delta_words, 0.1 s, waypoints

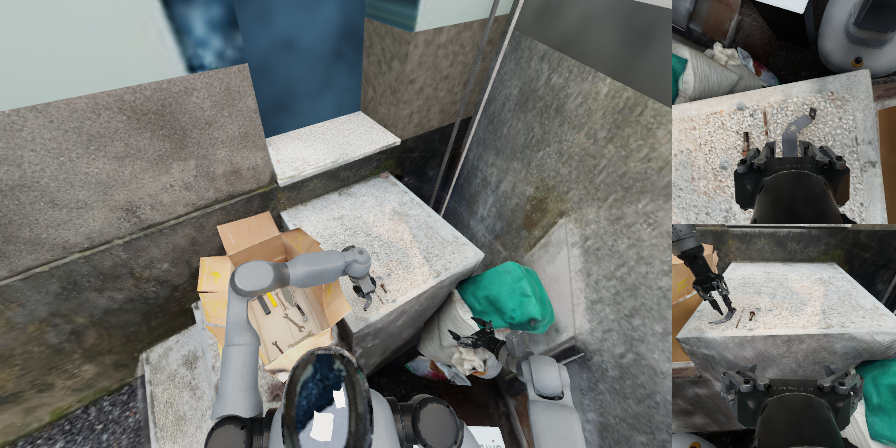R 421 974 401, -34 59 73, 90 -1 43, 102. L 115 1056 557, 23 97 9, -90 25 -37, 37. Camera 1319, -2 74 68, 100 2 0

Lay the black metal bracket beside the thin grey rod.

L left 6 up 29 near 1 tipaway 0 open 2
